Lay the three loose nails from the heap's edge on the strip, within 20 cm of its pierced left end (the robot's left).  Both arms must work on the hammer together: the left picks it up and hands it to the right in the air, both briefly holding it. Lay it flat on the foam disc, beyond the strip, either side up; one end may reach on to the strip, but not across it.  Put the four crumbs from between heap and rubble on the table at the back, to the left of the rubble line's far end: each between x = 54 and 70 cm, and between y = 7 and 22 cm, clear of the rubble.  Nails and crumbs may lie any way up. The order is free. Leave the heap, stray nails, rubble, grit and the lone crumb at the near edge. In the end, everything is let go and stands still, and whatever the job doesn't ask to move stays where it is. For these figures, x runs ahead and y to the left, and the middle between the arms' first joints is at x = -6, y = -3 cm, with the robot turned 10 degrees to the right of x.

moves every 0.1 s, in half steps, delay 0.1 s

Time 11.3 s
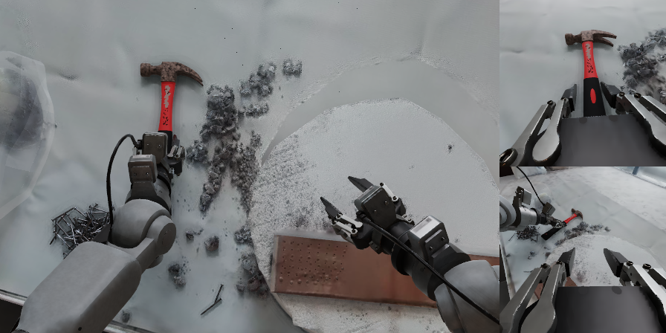C573 R533764320455564562580497560055e599716187 L459820361501570571600499500045e415727238

L500500500500500500500
L500500500
hold
hold
L502498498500500500460
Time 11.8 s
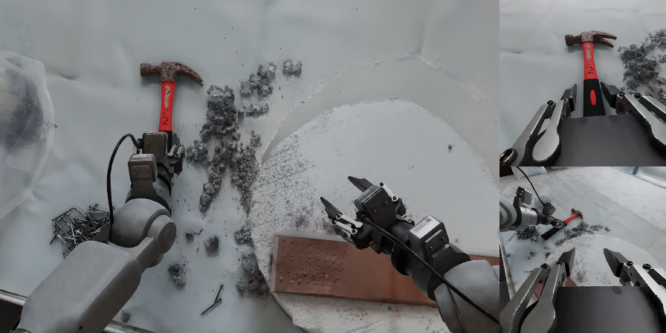C573 R533764320455564562580497560055e599716187 L460820362501570572600499500045e415727238

L502496498500500500460
L500496498500500500466
L498498498500500500472
R492500503500498500500 L498480500500500500472
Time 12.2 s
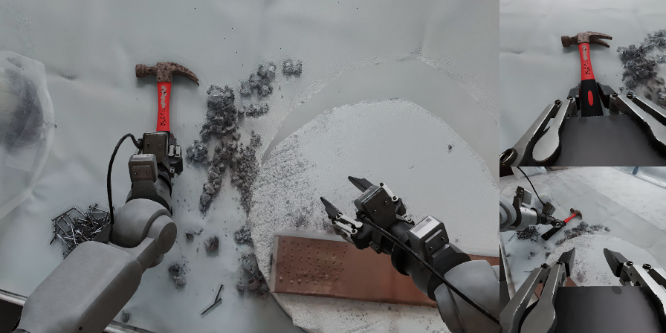C573 R533764320455564562580497560055e599716187 L460820362501570572600498500030e414727238

R485498506500494500500 L500462502500500500472
R469496511500486498500e519494542 L503424506502514500490
R460494516500482498500e523492557 L508390511504530499490
R450494520497474496500 L510384511506546499490
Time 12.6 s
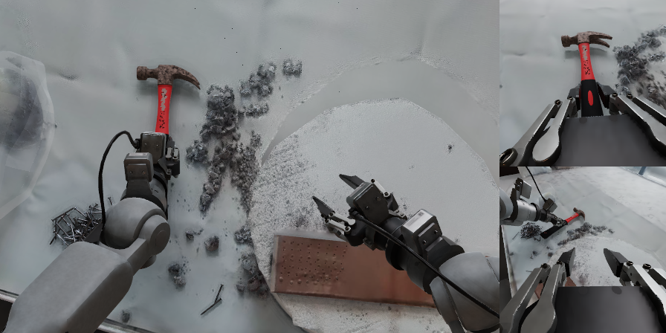C573 R528764322450565558574497567055e601715194 L459811359507572569599499490030e405722237

R446496520497468496500 L517398505506558497490
R447494526499466496500 L521420493504562499490
R447496524497464496500 L519432489504562501490
R447496524497462496500 L526436488504562499490
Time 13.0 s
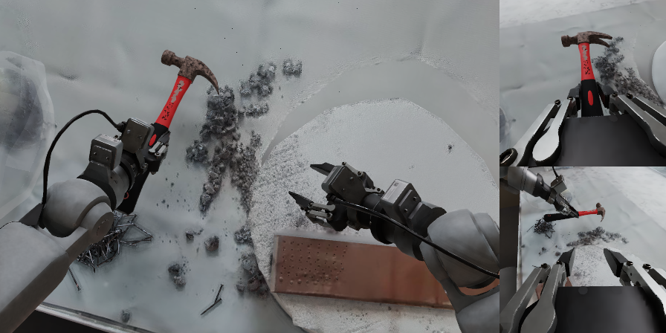C573 R516763324439567542556498583055e603714211 L463797356536572559586498450030e387708241

R452496528497462496500 L526440486504562499490
R451500526497464496500 L526446484504562499490
R451500526497464496500 L524454482504562499490
R453500521497468496500e478476596 L527458478504560499490e497474543
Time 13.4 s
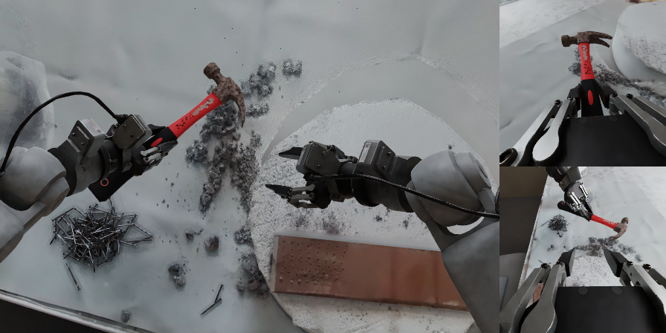C573 R506763327431569523531499595055e601711230 L469788349559572537555497416030e379697250

R457500525499472496500e475476589 L532460473504560499490e507486543
R461502520499474496500 L538462468504556499490
R460502518497476496500 L540462468504554499490
R466502517498482498500 L542464467502546498490
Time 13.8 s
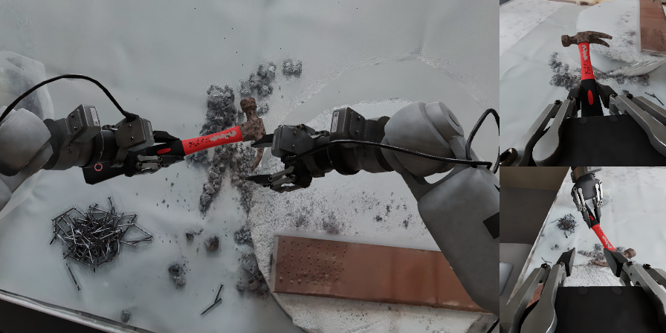C573 R498763330430570510514500599055e596708244 L474784341568572513521498402030e380694257

R470502517500488498500 L540468472502536498490
R479504511500492498500 L531474479502524498490
R483500507500494500500 L528478482502518498490
R491498505 L519484491502510498490
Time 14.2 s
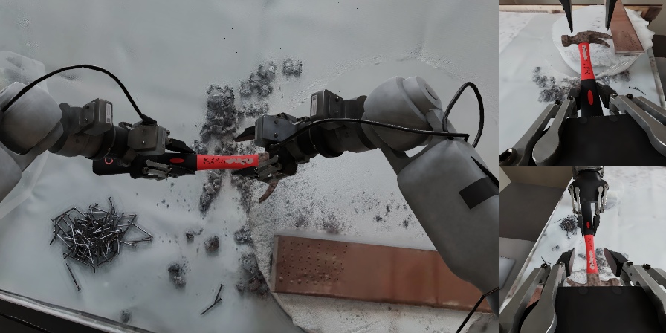C573 R493764333430571504506500600055e591706252 L480780333569572496497497400030e383693263

R496498503 L514486500
L511488504
L510488502
L509488503
L509488503
L509490503
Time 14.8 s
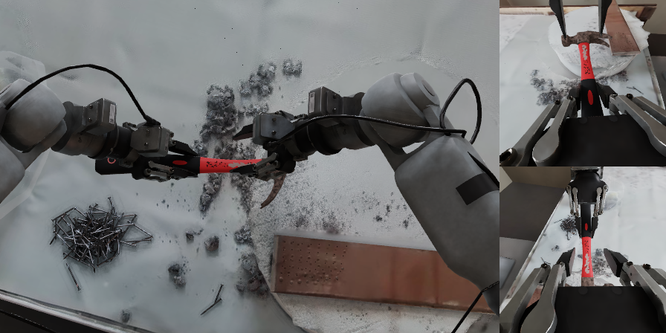C573 R492764333430571504506500600055e590706253 L481779333570572495496498400030e383693263

L505494503
L502496502
hold
hold
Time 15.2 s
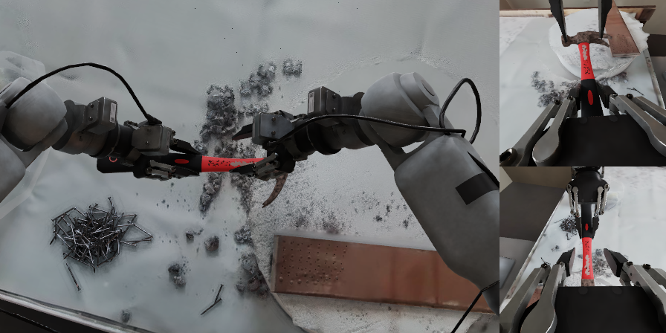C573 R492764333430571504505500600055e589706253 L482778333570571495495498400030e383693264

hold
R488516498
R473532498
R467550495
R469558497
R479552497
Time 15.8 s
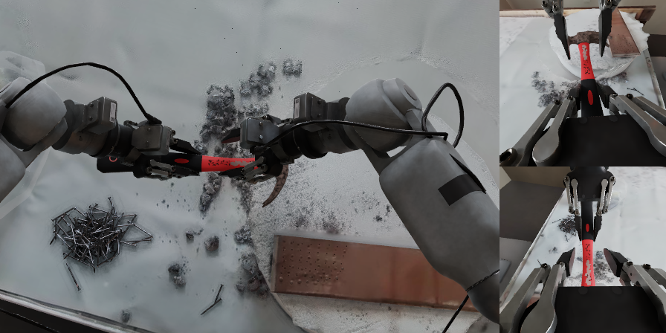C573 R486771333430571504505500600055e586708254 L482778333570571495495498400030e383693264

R486542498
R494522501
R498510500
hold
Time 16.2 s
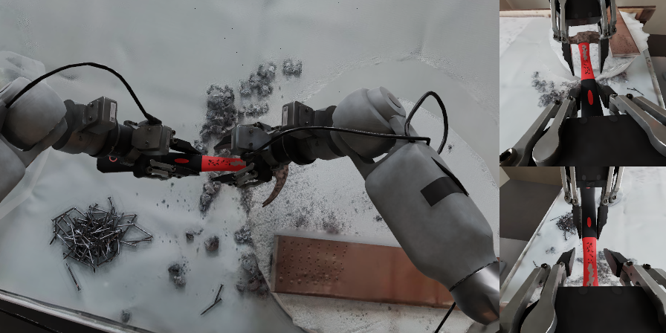C573 R484776333430571503505500600055e583710254 L482778333570571495495498400030e383693264

hold
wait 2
R500500500500500500460
R500500500500500500460
R500500500500500500460
